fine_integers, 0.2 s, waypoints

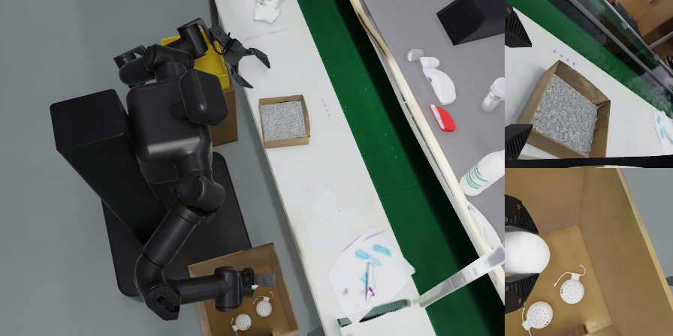R 88 -419 -136, 21 10 -97, -30 -94 -16, 50. L 336 276 138, 58 -58 -57, -81 -44 -38, 94. Camera 14 -705 1721, 11 37 -92, 96 -28 0
8830,-41924,-13586,-29591,4749,-2982,5001,33618,27565,13821,21488,-15773,13816,9380

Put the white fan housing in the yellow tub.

9452,-41622,-11013,-29277,4435,-3282,2458,33144,26254,13955,20891,-16528,13901,9340
